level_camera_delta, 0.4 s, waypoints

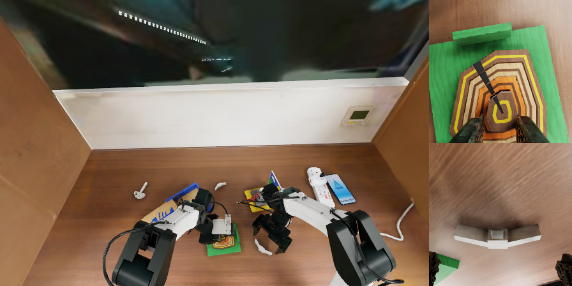R 173 831 271, -23 94 -25, 72 0 -69, 87. L -5 842 295, 49 87 -5, -9 -1 -100, 21. Camera 882, -2 72 69, 100 3 0

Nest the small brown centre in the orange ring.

R500499500500500500501 L500504500499500500489
